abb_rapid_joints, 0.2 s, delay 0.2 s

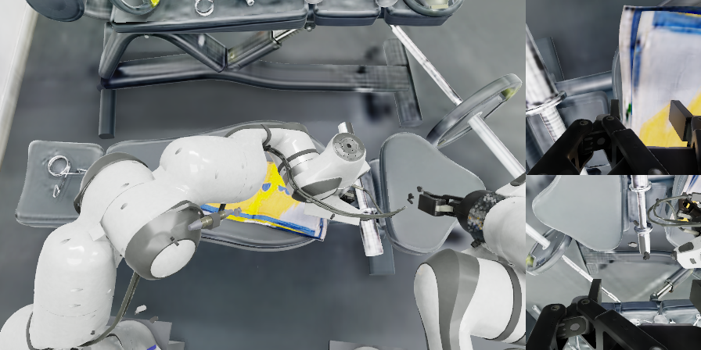R joints -3 -64 -6 -160 -3 125 -9, 347 -353 401, 49 0 -87, -4 100 -2, 88. L joints -22 39 -27 -105 22 137 -55, 434 -165 42, -3 0 -100, 11 99 -1, 55. Camera 72 -17 1126, 37 2 -93, 10 -99 1
T_ROB_R: MoveAbsJ [-2.9,-63.7,-6.3,-160.2,-2.9,125.4,-9.4], vmax, fine, tool0;
T_ROB_R: g_MoveTo 88.2;
T_ROB_L: MoveAbsJ [-22.4,38.6,-26.7,-104.8,22.3,136.8,-55.3], vmax, fine, tool0;
T_ROB_L: g_MoveTo 54.9;

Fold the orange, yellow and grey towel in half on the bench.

T_ROB_R: g_MoveTo 88.8;
T_ROB_L: MoveAbsJ [-24.6,40.0,-25.0,-102.9,24.0,137.4,-57.7], vmax, fine, tool0;
T_ROB_L: g_MoveTo 55.1;
